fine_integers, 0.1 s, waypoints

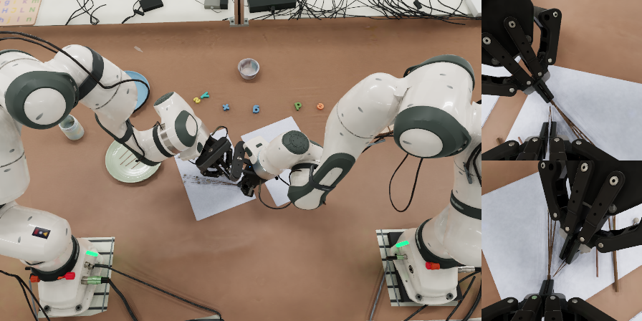R 231 13 22, 7 41 -91, 99 -17 0, 3. L 266 56 22, -36 -49 -80, -64 75 -17, 7. Camera -238 22 1154, 44 -1 -90, -3 -100 -1
23126,1329,2183,-21644,-18196,-4683,331,26596,5588,2227,8226,-24299,4984,658

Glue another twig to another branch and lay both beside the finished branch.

23076,1236,2113,-21676,-18233,-4630,1725,26592,5627,2219,8240,-24339,5041,1975
